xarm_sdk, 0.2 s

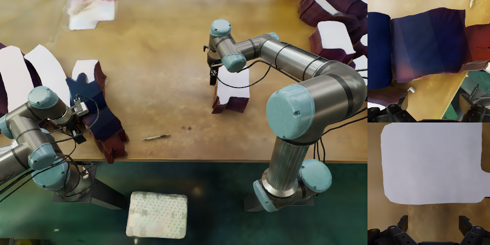R 489 -139 116, 0 0 -100, -99 11 0, 87. L 198 442 117, 0 -1 -100, -87 -49 0, 88. Camera -194 -20 1095, 41 2 -91, 1 -100 -1
right.set_servo_cartesian([489.1, -138.8, 116.3, 179.9, 0.0, -96.5])
right.set_gripper_position(846)
left.set_servo_cartesian([198.5, 442.0, 116.9, -180.0, -0.4, -60.4])
left.set_gripper_position(850)

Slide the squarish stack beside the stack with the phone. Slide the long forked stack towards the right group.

right.set_servo_cartesian([489.1, -139.7, 94.1, 179.7, -0.1, -96.6])
right.set_gripper_position(845)
left.set_servo_cartesian([198.7, 443.8, 91.1, -180.0, -0.1, -60.5])
